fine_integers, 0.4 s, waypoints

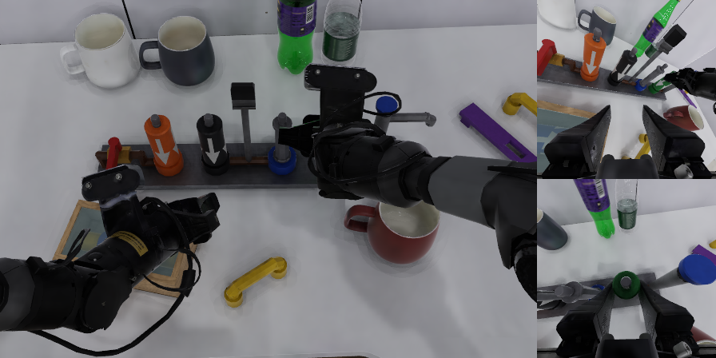R 413 -83 105, 68 -4 -73, -8 -100 -2, 36. L 293 101 108, 74 -36 -57, -5 -87 49, 49. Camera -23 -13 719, 50 3 -86, 2 -100 -2
41347,-8334,10503,29032,-1261,11526,3578,29303,10084,10775,24146,2181,10796,4882

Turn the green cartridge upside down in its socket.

41347,-8334,10103,29064,-1247,11442,2511,29347,10132,10882,24103,2263,10851,5028
